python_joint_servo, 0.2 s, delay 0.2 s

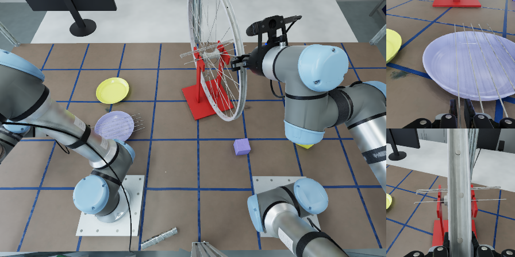R joints 106 -126 118 -135 -87 -3, 358 -116 491, 72 26 -64, 35 -94 0, 24. L joints -19 -111 -122 -85 57 155, 350 556 47, 30 -78 -55, -93 -35 0, 13. Camera -114 24 942, 46 0 -89, 0 -100 0
right.servo_j([1.859, -2.200, 2.062, -2.350, -1.517, -0.052])
right.gripper.move(0.024)
left.servo_j([-0.323, -1.939, -2.137, -1.491, 0.989, 2.702])
left.gripper.move(0.013)

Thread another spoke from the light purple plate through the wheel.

right.gripper.move(0.000)
left.servo_j([-0.325, -1.939, -2.138, -1.487, 0.989, 2.700])
left.gripper.move(0.000)
